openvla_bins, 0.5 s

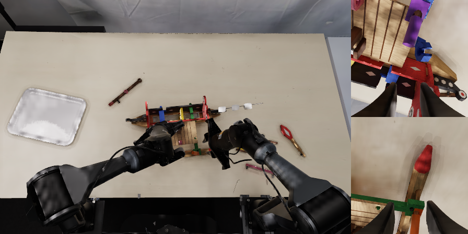R 113 100 867, -30 26 92, 31 94 -16, 32. L -57 40 853, -10 -18 98, -91 42 -1, 21. Camera 933, 2 -34 -94

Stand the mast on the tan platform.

122 122 120 145 113 85 71 112 105 88 158 154 98 58
